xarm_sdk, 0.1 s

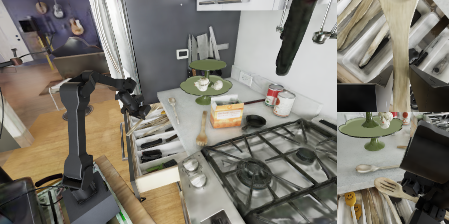R 385 210 30, 36 -8 -93, 29 -94 20, 16. Camera 46 -485 544, 51 67 -54, 76 -65 -9
arm.set_servo_cartesian([384.7, 209.8, 30.1, 168.0, -18.4, 21.2])
arm.set_gripper_position(157)

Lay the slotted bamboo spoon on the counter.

arm.set_servo_cartesian([402.7, 201.2, 32.5, 167.4, -18.6, 24.0])
arm.set_gripper_position(0)
